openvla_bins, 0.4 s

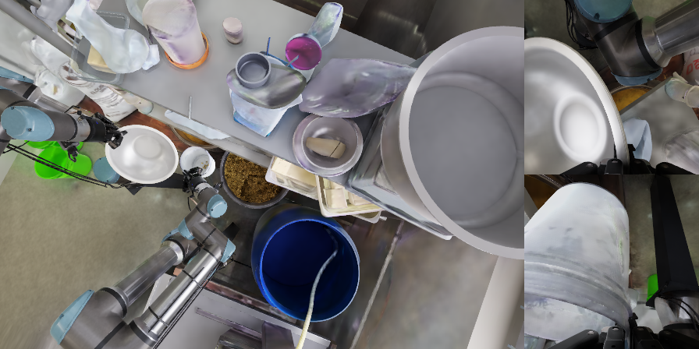R -353 -7 1001, -62 -42 67, -54 84 4, 7. L -509 -154 782, 7 -14 99, -52 -85 -8, 5. Camera 1187, 0 -9 -100

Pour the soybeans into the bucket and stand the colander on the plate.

158 106 134 129 130 165 0 128 128 128 128 128 128 0
